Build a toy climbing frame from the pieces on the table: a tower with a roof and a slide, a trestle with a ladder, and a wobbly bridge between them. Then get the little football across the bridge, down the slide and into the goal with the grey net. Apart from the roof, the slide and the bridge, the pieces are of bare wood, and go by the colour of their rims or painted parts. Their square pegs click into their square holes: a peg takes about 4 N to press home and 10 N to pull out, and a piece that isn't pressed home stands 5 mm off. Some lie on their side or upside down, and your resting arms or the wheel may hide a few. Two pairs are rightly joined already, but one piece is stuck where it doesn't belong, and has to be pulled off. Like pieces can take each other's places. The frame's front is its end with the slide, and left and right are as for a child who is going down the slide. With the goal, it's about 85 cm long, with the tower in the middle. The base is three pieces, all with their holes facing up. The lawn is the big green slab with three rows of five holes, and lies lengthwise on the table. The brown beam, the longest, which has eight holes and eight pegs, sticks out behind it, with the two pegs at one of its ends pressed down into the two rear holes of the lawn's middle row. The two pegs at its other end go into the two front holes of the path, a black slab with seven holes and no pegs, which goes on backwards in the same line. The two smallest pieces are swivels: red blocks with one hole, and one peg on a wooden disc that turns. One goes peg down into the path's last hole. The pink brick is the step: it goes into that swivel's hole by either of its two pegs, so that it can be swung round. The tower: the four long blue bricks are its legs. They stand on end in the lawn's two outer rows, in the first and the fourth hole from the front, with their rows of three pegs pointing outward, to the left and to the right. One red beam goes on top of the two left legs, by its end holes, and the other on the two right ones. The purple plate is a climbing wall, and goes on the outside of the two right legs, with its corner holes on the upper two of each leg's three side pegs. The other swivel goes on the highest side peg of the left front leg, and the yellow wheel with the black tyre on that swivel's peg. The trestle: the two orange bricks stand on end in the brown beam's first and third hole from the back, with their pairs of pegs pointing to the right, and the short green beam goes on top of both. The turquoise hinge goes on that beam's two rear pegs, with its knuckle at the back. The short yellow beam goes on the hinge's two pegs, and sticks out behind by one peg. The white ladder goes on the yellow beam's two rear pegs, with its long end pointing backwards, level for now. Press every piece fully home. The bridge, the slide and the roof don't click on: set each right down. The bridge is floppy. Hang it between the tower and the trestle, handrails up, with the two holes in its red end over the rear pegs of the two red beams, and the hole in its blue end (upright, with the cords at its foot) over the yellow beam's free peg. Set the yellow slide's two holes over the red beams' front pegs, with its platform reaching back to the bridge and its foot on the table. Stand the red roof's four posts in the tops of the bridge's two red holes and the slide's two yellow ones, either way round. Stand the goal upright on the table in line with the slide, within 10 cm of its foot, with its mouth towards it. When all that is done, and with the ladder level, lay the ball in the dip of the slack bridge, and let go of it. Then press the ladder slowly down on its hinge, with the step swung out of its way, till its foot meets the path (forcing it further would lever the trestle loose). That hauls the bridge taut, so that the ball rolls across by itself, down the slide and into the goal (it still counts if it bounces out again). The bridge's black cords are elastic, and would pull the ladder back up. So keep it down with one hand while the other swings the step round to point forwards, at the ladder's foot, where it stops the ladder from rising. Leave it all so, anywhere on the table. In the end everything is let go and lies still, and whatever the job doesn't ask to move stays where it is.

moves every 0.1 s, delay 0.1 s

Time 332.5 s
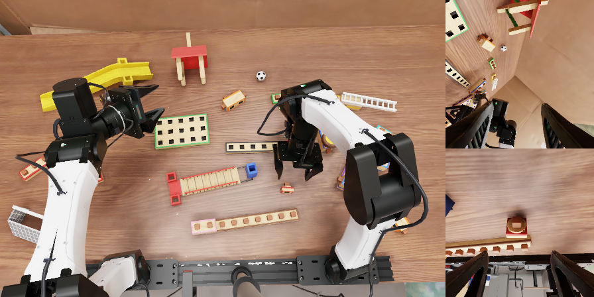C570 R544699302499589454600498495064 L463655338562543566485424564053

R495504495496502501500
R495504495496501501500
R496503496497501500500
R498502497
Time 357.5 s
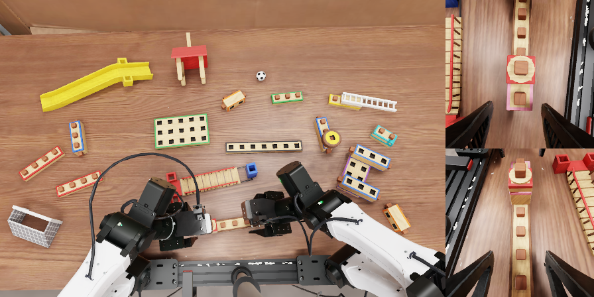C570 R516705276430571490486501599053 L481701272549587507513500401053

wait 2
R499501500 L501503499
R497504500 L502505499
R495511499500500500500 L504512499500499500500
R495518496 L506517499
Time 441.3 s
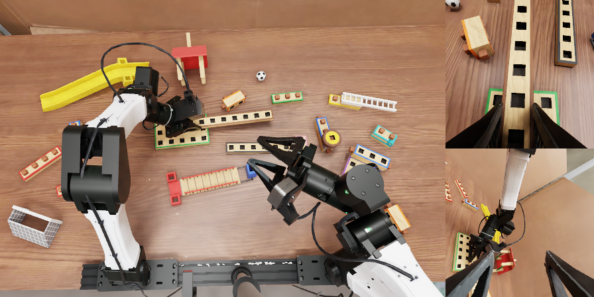C570 R514639301412497547525413543053 L482706345570571510512502401031

L503502497
L502501498
L501501498
hold
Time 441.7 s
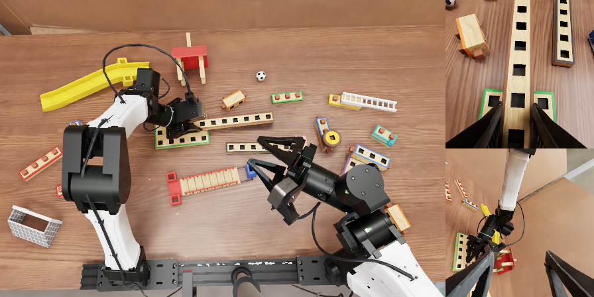C570 R514639301412497547525413543053 L482707344570571509512501401031

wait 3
L500499501
hold
L499499501499500500490
hold
L499499502
L499499502
L499499502
L499498503
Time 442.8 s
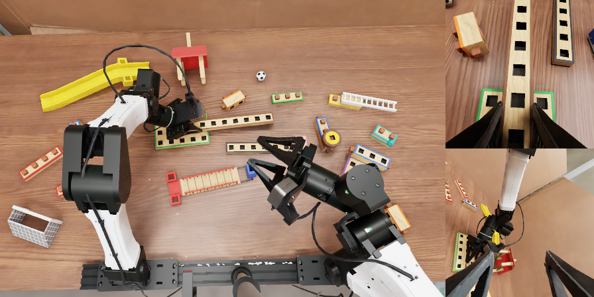C570 R514639301412497547525413543053 L482707344570571508512500401031

L499496504
L499497504
L499498503
L499499502
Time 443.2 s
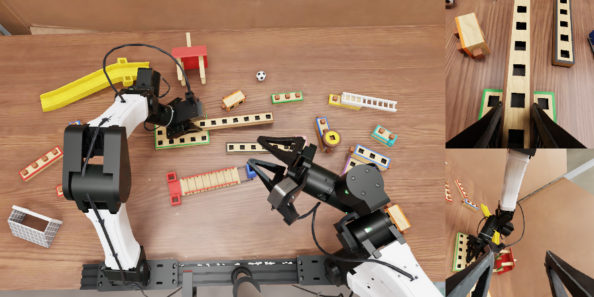C570 R514639301412497547525413543053 L482707345570571509512501401031

hold
hold
hold
L500499500
L500499499
hold
L499499499
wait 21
L499499499
hold
hold
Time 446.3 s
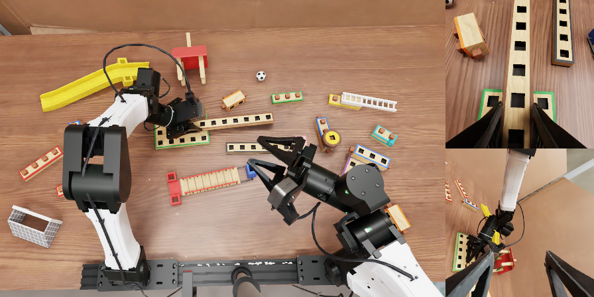C570 R514639301412497547525413543053 L482707344570571508511500401031

hold
hold
hold
hold
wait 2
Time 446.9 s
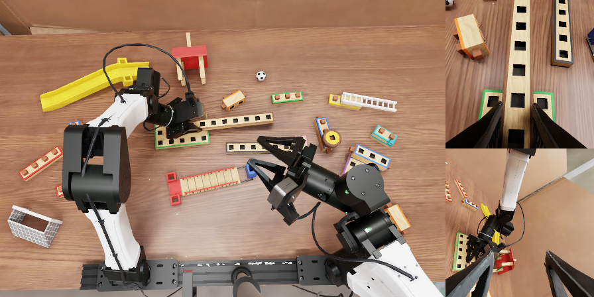C570 R514639301412497547525413543053 L482707344570571508511501401031

hold
L499502500
L500503499499500501490
L500504499
L500505499
L500507499498500501490
L500508498
L500508499
L500509500
L500509499
L500509499
L500509498
L500509499
L500509498
L500509498
L500509499
L500508499
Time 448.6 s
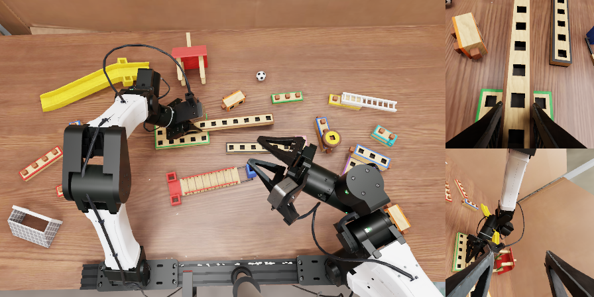C570 R514639301412497547525413543053 L482707344570571507511500401031

L500507499
L499506499
L499506499
L499505499
L499505499
L499501500
L499497501501500501490
L498496503
L497495505
L497495505503500501490
L497495506503500501490
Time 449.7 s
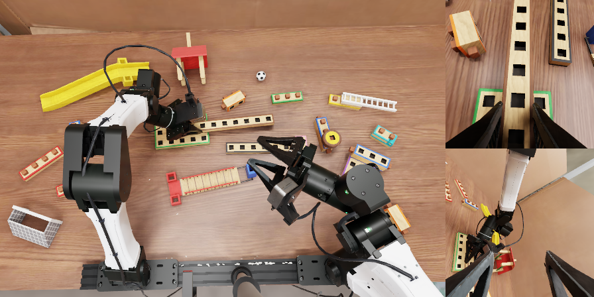C570 R514639301412497547525413543053 L482708343570571507511499401031

L497495506503500501490
L497495505
L497495506
L497495506
L497495506
L498495506
L498496504
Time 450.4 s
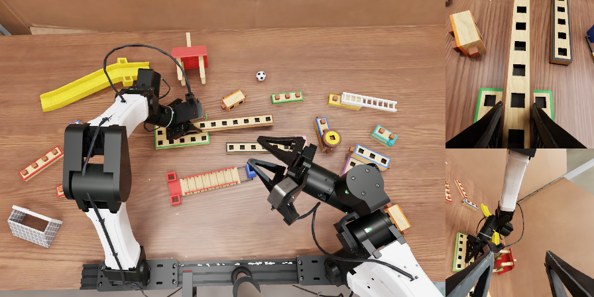C570 R514639301412497547525413543053 L482708344569572507510500401031

L499496503
L500496502
L501496501
L502496501
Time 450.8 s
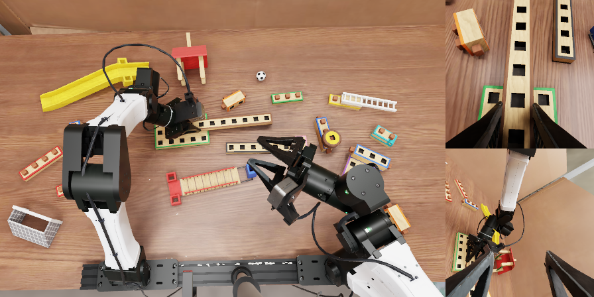C570 R514639301412497547525413543053 L481708345569572508511501401031

L502497500
L502497500
L502497500
L502497500
L502497500
L502497500
L501497500
L501497500
L501498500
L501498501
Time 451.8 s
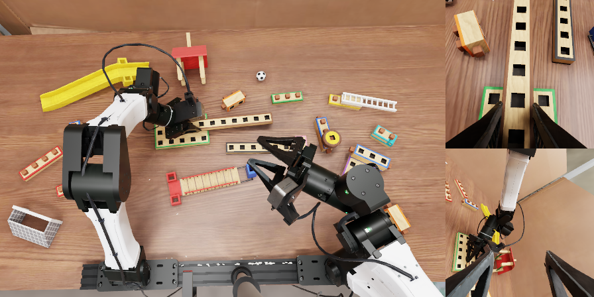C570 R514639301412497547525413543053 L481707345570571508511501401031

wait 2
L501499500
L503499499
L504498498
L504498498500501499490
L503498499
L502498499
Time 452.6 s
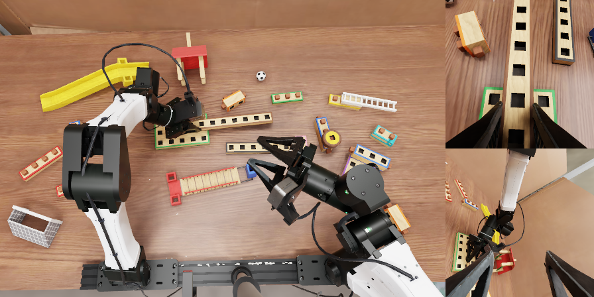C570 R514639301412497547525413543053 L482707345570571508511500401031

L502499499
L502499500
L502499499
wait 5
L501500499
L500501499499500500490
L499503499
L499504499
L499506499498500501490
L499508498
L499508499
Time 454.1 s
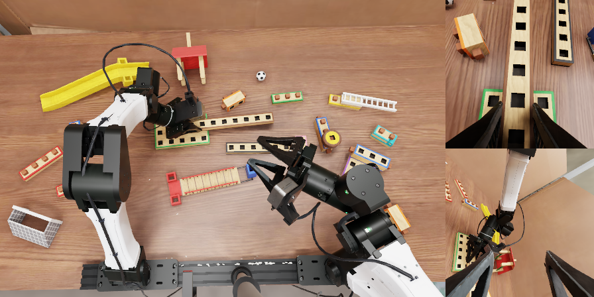C570 R514639301412497547525413543053 L482707344570571508510501401031

L499509499
L499509499
L499509498
L499509498
L499509498
L499509498
L499508498
L499508498
L499507499
L500504499
L499503499
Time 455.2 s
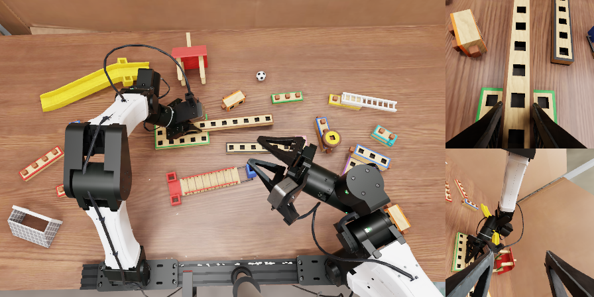C570 R514639301412497547525413543053 L482708344570571507510499401031

hold
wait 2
L497507500499500503490
L494513499499500506490
L489522495497499509490
